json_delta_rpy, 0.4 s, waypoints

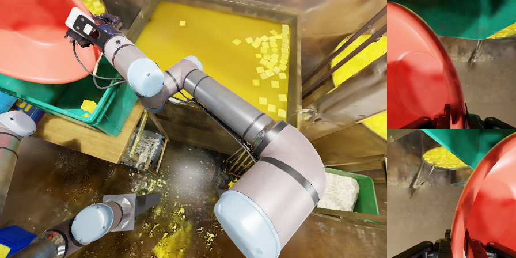R 579 271 634, 78 63 -5, -63 78 2, 19. L 492 574 632, 99 -12 -6, 12 99 -3, 17. Camera 111 -4 953, 34 -4 -94, -5 -100 3

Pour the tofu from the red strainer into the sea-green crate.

{"right": {"position": {"x": 3.5, "y": -36.9, "z": -5.1}, "rotation": {"roll": -6.0, "pitch": 20.0, "yaw": -1.1}, "grip": 0.00}, "left": {"position": {"x": 2.5, "y": -37.8, "z": -3.9}, "rotation": {"roll": -5.7, "pitch": 19.6, "yaw": -1.3}, "grip": 0.00}}
